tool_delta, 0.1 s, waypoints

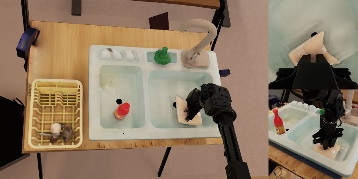R 330 719 171, -1 100 -4, 54 4 84, 9. Camera 780, 21 93 29, 98 -22 0

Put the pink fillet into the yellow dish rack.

R500500451496501501491
